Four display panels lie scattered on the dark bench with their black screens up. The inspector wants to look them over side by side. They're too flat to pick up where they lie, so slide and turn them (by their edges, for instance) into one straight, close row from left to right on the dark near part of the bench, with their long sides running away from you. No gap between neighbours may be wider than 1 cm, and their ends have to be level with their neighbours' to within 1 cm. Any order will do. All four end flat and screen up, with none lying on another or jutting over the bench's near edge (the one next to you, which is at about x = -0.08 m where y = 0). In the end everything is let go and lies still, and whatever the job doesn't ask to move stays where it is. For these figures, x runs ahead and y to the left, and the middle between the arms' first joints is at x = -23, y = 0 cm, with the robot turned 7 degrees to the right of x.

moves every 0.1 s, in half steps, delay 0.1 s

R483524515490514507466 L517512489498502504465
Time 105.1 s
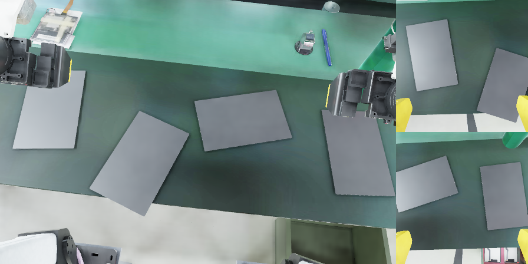C565 R571602312504587548599503487094 L434606328506590544599498489094

R466546528483528515466 L536526475497502508465
R441584552475538518481 L560560468493510515481
R430610565471544518500 L570580465491512519500
R427620573471552516500 L572596473489514521500
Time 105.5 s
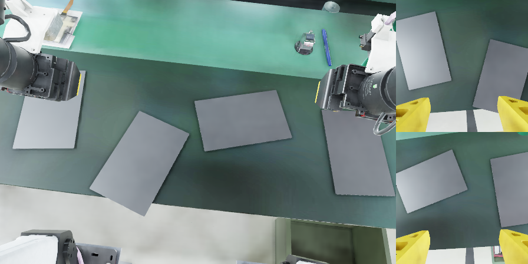C565 R563610317501592540598507480061 L443613324506592539598501481060

R429616577473558514500 L573604481490512523500
R430608583477564512500 L573610487488512523500
R428604585479568511500 L575614489486512523500
R424604585479572509500 L576614491486510523500
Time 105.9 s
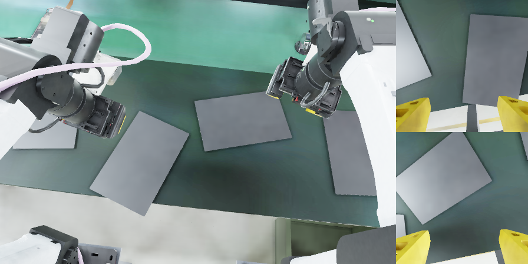C565 R549630328501598521590508457061 L458631318501596528594509466060

R424598585480576507500 L577614487487508521500
R422600584478578504500 L577608483489506519500
R421604576476580502500 L577606483489504515500
R424602565474582500500 L577598487489500513500
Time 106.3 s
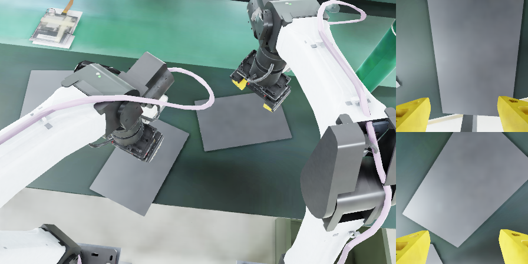C565 R535648343502600508571504430061 L472651314493598518588514454060

R427600551470584498500 L577590489491496511500
R442580530466590496500 L563574490491490509500
R455564513463592492500 L551556490491484509500
R477534484470568494500 L526542494492484507500
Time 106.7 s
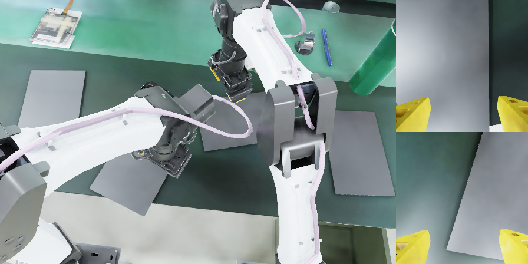C565 R523665358501600498539498408061 L485666311487599510585516451060

R495512462476544494500 L508538493496486504500
R504496448478522496500 L493524492496490504500
R503490460486512497500 L489516491496494504500
R502486470490506497500 L489510489494496506500
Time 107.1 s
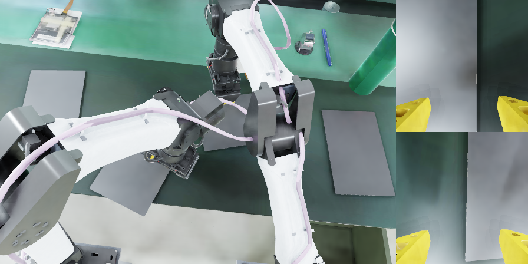C565 R521670358501600490518490402061 L488671312487599509588516455060

R502484474492504497500 L489510489494496506500
R501476484 L487508487494496506500
R499478488 L487508487494498506500
R500490494 L487514489494498506500
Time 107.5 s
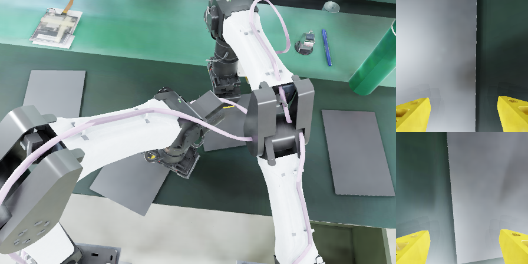C565 R522669355502599486515486402061 L488671312487599509588516456060

R500504498 L489520489494500506500
R500518500 L491520491496500504500
R500526502 L496518494
R500544504498500500500 L500514500
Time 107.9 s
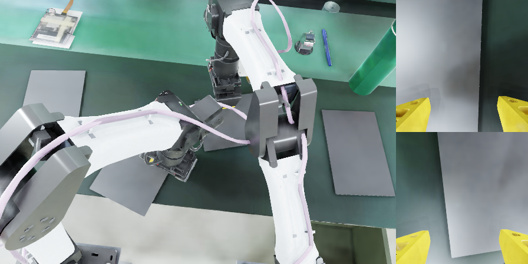C565 R522668353502599485515485402061 L486674310484598507588517456060

R500558504496498498500 L502514502
R500552504 L502510502
R500542506 L502508502
R500538504 L502508502
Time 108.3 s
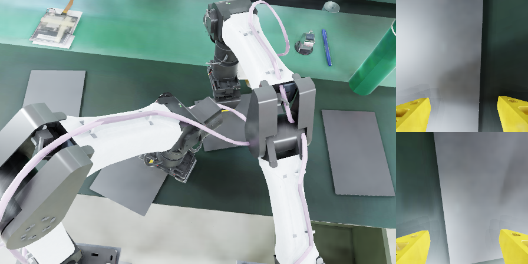C565 R522671353503599485515484402061 L486675310484598507588517456060

R500536502 L502508502
R500536502 L502508502
R500536502 L502508502
R500534502 L502508502
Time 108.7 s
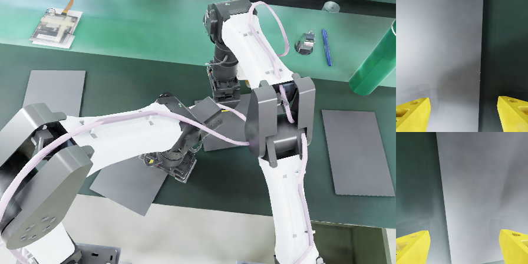C565 R521671353502599485515485402061 L486675310484598507588517456060

R502530500 L502508502
R502526498 L502508502
R502514498 L502508502
R502508498 L502508502
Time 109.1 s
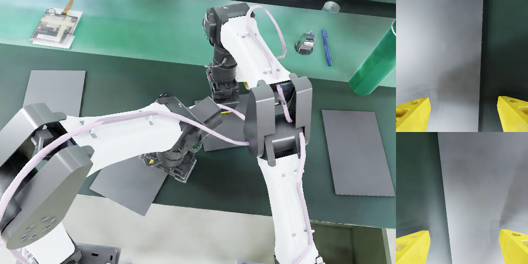C565 R521674354503599484515484402061 L486675310484598507588517456060

R502508498 L502508502
R502508498 L502508502
R502508498 L502508502
R502508498 L502508502
R502508498 L502508502
R502508500 L502508500
R502508498 L502508502
R502508498 L502508502
R502508498 L502508502
R502484498502500500500 L505488508504500496500
R502460496506502502500 L509466515507500491500
R503462486 L499470514508500493500
R504464478 L491474513506500494500
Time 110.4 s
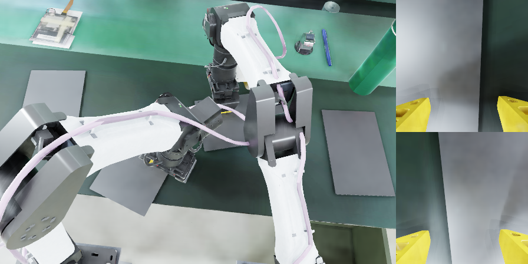C565 R521674353503599485516485402061 L486675310484598507588517456060

R502464466502494502500 L485478515506500496500
R497464460504488502500 L477482518
R493464456504482502500 L476484526504498498500
R491466451504478502500 L478484534506494496500
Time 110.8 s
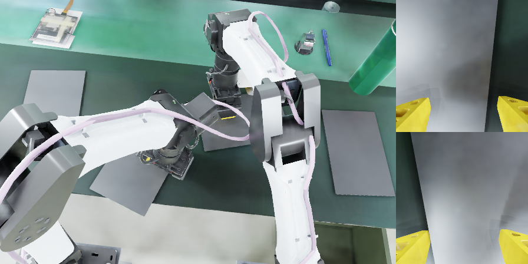C565 R522674349503599485519485403061 L484674312485599507589517458060

R491466451504476502500 L477484538506490496500
R493466450504474502500 L477486538504490498500
R495466450504474502500 L477490538504490498500
R497468450504474502500 L476492536502490500500
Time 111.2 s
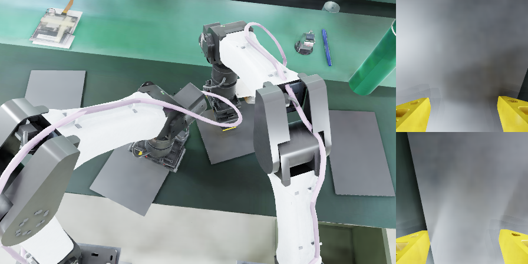C565 R521674341506599486530485406061 L479674315484599506592517464060

R501468450504474502500 L476494536502490500500
R503468450504474502500 L474494536502490500500
R504468448502474502500 L472494534502490500500
R506468447502474502500 L470494534502488500500
